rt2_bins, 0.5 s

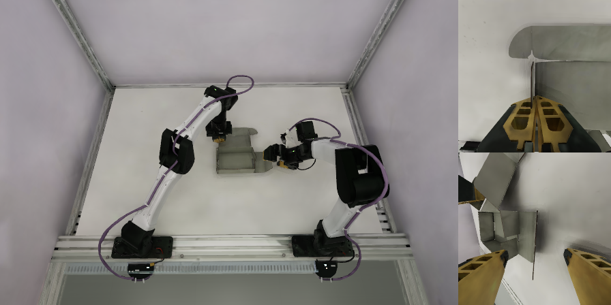R 319 -162 44, 18 63 -76, 2 -77 -63, 80. L 418 51 43, -9 3 -100, 1 -100 -3, 1. Camera -157 11 955, 49 0 -87, -1 -100 0

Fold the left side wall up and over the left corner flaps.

0 128 128 128 128 128 128 37 128 128 128 128 129 128 255
